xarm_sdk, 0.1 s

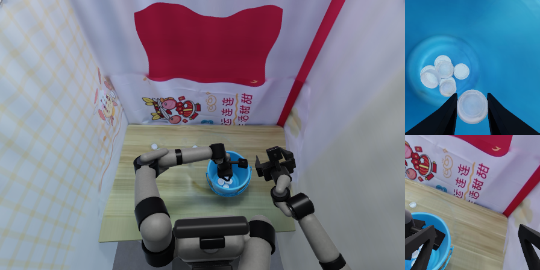R 281 -246 429, 93 6 -35, 17 -94 29, 89. L 315 -117 139, -26 -23 -94, -97 9 24, 31. Camera -106 23 1179, 54 -2 -84, -5 -100 -1
right.set_servo_cartesian([280.7, -246.2, 428.8, 140.9, -62.8, 46.2])
right.set_gripper_position(843)
left.set_servo_cartesian([315.4, -117.0, 138.8, 165.7, -14.5, -91.8])
left.set_gripper_position(297)

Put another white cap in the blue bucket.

left.set_servo_cartesian([318.5, -119.5, 106.2, 167.4, -14.6, -92.8])
left.set_gripper_position(192)
